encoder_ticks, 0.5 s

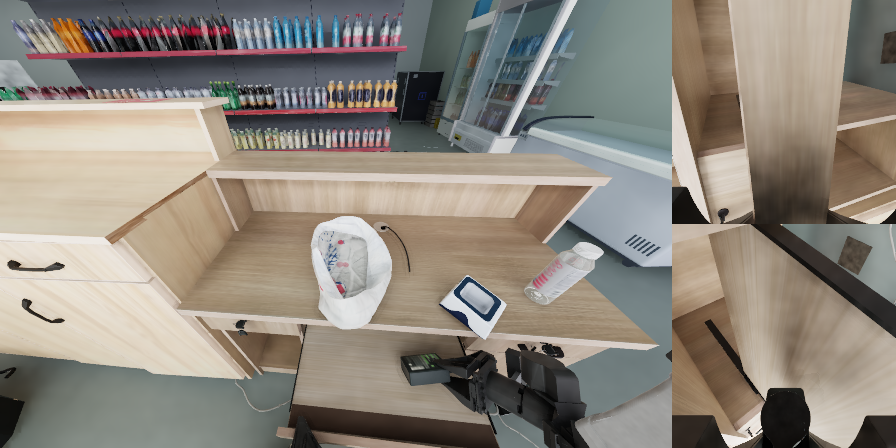R joints 1 132 34 53 -36 83, 347 -188 -79, 57 60 -57, -64 -11 -76, 32. L joints -74 151 38 57 -66 38, 226 134 -127, 94 2 -34, -34 1 -94, 48. Camera 185 42 493, 78 7 -62, 8 -100 -2
2061,3549,2433,2656,1642,2992,32,1200,3762,2476,2702,1299,2478,48

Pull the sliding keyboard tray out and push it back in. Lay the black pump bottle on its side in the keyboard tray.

2060,3589,2442,2680,1643,2989,21,1198,3761,2466,2710,1317,2480,40
